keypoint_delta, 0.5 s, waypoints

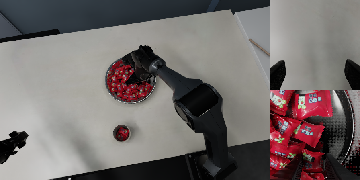R 27 739 291, 2 100 -2, 83 -1 55, 32. L -418 600 12, -12 91 40, 81 -14 56, 84. Camera 760, -1 95 31, 100 1 0

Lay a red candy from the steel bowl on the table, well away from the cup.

R499505499503499504496500499 L500500500504500503496501497
